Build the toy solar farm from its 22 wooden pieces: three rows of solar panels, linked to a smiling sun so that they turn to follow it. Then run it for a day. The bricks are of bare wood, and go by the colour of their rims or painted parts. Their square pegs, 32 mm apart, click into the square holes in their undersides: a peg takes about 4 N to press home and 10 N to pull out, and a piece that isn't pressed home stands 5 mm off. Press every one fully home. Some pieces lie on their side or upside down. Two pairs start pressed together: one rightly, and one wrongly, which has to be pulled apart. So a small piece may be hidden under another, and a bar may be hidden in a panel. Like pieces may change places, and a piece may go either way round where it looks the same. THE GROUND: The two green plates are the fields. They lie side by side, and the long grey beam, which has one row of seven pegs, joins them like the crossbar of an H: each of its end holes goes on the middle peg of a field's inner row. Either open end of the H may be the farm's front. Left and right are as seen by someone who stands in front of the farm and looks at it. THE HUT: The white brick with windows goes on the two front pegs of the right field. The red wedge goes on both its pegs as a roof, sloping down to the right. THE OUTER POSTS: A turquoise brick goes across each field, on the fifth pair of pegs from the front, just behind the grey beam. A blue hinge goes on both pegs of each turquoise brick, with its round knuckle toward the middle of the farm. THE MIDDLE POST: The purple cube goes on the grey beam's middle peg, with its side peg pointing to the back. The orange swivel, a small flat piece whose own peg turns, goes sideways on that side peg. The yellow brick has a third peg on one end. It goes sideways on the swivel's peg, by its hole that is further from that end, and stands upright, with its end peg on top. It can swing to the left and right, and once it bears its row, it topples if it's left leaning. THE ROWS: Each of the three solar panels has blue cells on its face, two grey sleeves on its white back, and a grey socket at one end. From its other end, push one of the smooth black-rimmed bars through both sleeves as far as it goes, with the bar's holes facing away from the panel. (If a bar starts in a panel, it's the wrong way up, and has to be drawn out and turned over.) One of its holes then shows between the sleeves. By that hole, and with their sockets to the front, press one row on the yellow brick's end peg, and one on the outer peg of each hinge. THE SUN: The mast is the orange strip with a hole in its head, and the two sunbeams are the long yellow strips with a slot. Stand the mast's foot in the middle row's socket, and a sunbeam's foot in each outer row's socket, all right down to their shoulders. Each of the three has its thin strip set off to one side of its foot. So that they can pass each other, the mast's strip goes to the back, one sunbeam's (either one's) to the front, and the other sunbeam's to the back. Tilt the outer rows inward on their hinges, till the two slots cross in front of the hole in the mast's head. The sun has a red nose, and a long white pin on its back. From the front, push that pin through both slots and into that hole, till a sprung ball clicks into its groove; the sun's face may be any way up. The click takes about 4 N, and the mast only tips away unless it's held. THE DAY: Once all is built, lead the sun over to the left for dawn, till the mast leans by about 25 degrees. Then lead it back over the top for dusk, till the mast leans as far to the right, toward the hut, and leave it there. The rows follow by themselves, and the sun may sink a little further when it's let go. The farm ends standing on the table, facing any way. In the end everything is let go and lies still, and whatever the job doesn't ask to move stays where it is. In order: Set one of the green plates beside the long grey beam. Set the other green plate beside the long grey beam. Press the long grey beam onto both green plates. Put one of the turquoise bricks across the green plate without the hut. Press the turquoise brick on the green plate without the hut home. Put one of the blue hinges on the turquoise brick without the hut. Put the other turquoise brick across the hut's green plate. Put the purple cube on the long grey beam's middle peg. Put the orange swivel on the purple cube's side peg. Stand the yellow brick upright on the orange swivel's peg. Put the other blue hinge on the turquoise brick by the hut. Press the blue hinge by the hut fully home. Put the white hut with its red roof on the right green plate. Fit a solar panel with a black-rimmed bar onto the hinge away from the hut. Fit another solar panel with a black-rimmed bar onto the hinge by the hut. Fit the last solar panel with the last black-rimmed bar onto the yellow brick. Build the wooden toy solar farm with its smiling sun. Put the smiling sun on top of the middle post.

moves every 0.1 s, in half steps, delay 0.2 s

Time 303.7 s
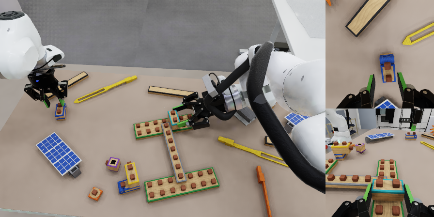C551 R512672382405527482481497598063e578579300 L404671396500600499599500513048e396556288

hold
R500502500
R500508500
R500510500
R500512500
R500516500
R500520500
